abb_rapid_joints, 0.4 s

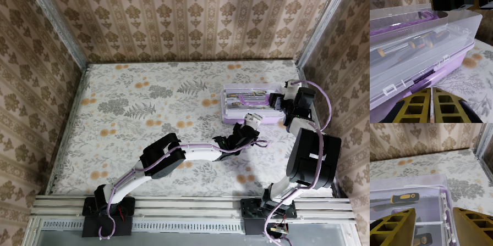R joints -20 92 46 15 -20 -3, 436 -388 130, 87 7 -50, 0 -99 -12, 45. L joints -71 145 105 17 -30 -12, 333 -275 72, 76 -54 -35, -58 -82 0, 0. Camera -150 -38 954, 48 5 -87, 2 -100 -5
T_ROB_R: MoveAbsJ [-20.2,92.5,46.1,15.0,-19.9,-3.3], vmax, fine, tool0;
T_ROB_R: g_MoveTo 45.2;
T_ROB_L: MoveAbsJ [-70.5,145.3,104.9,16.8,-29.8,-11.7], vmax, fine, tool0;
T_ROB_L: g_MoveTo 0.0;

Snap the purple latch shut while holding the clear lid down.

T_ROB_R: MoveAbsJ [-20.8,94.8,47.5,15.2,-16.9,-1.9], vmax, fine, tool0;
T_ROB_R: g_MoveTo 29.8;
T_ROB_L: MoveAbsJ [-69.0,146.4,108.4,14.3,-29.2,-10.8], vmax, fine, tool0;
